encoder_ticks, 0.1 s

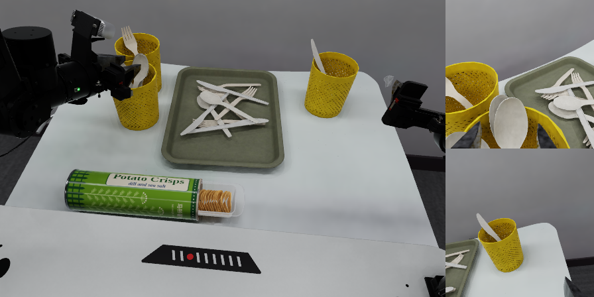R joints 3 1 -1 -7 0 12, 242 -293 202, 98 5 -18, 1 -98 -22, 88. L joints -8 111 21 78 24 6, 380 170 131, 81 -54 -22, -56 -83 0, 38. Camera -166 -13 507, 68 0 -73, 4 -100 3
2080,2058,2040,1972,2043,2189,88,1959,3310,2292,2940,2318,2112,38

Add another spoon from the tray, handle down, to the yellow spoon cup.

2080,2058,2040,1972,2043,2189,88,1976,3202,2262,2840,2332,2124,38
